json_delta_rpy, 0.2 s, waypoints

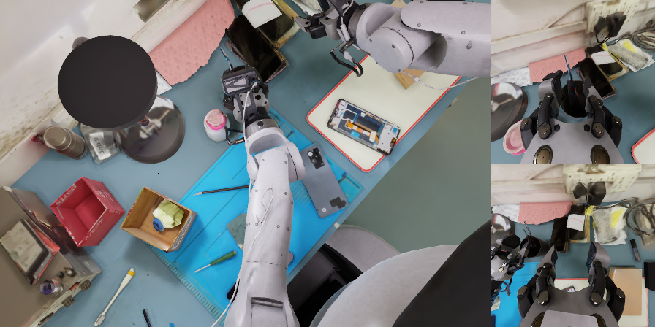R 506 -359 224, 76 0 -65, 0 -100 0, 58. L 541 -188 127, 88 -40 -26, -41 -91 1, 35. Camera 271 45 998, 12 -12 -99, -69 -72 0

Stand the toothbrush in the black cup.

{"right": {"position": {"x": 0.0, "y": 0.1, "z": 0.0}, "grip": 0.49}, "left": {"position": {"x": 0.1, "y": 0.2, "z": 0.0}, "rotation": {"roll": 0.1, "pitch": -0.1, "yaw": 0.1}, "grip": 0.31}}
